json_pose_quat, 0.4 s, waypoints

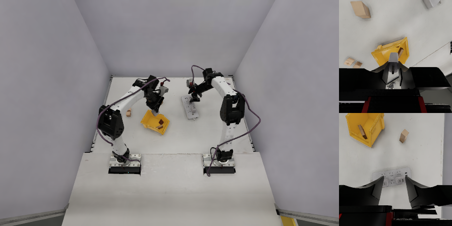R 418 -136 150, 0 77 -63, 99 7 9, 69. L 304 112 165, 14 -31 -94, -63 -76 16, 29. Camera -184 18 974, 49 0 -87, 0 -100 0
{"right": {"position": [0.418, -0.136, 0.150], "rotation": [0.285, -0.601, -0.675, -0.320], "gripper": 0.069}, "left": {"position": [0.304, 0.112, 0.165], "rotation": [0.128, 0.931, -0.322, 0.118], "gripper": 0.029}}

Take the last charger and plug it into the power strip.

{"right": {"position": [0.406, -0.114, 0.195], "rotation": [0.369, -0.556, -0.580, -0.467], "gripper": 0.070}, "left": {"position": [0.324, 0.070, 0.184], "rotation": [0.324, 0.906, -0.252, 0.099], "gripper": 0.000}}
